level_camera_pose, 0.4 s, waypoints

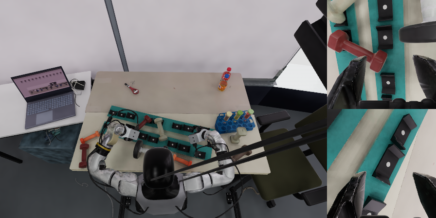R 176 989 449, -46 75 48, -30 -64 71, 56. L -177 934 413, 40 89 23, -32 37 -87, 56. Camera 1092, -1 85 53, 100 1 0
R544747362454575548470436571056 L456734353540589523468537413056

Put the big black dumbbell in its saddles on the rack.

R523745365441569541436428527055 L476731343531593521422537449055
